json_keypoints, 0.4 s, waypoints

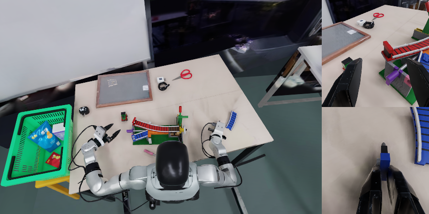R 332 -298 24, 82 -33 -48, -37 -93 0, 9. L 268 296 172, 74 -65 -18, -66 -76 2, 51. Camera -153 31 1095, 51 2 -86, -1 -100 -2
{"right": {"points": [234.3, -258.2, 81.0, 337.7, -284.0, 23.8, 326.7, -311.1, 23.8]}, "left": {"points": [178.6, 373.9, 192.9, 244.3, 269.4, 172.3, 290.9, 323.1, 171.2]}}

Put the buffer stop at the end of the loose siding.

{"right": {"points": [206.5, -252.2, 116.9, 322.8, -250.6, 85.8, 321.9, -270.5, 87.7]}, "left": {"points": [243.8, 282.3, 201.5, 259.2, 162.4, 169.3, 324.2, 190.1, 175.2]}}
